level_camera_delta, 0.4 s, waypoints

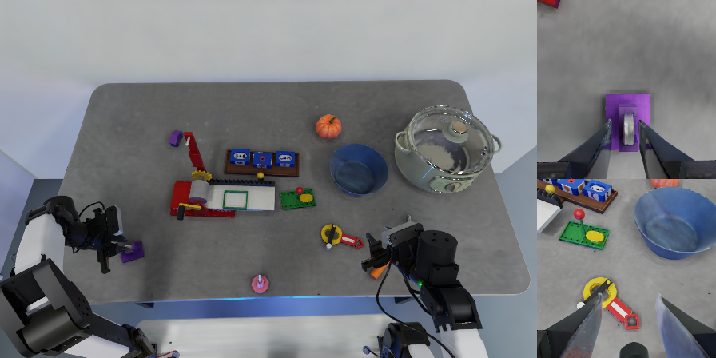R 255 734 246, -27 64 72, 93 -1 36, 40. L -382 852 254, 33 94 12, 33 0 -95, 20. Camera 914, 0 88 47, 100 0 0

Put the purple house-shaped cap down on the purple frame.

R501500500500500501501 L511474549503484496503
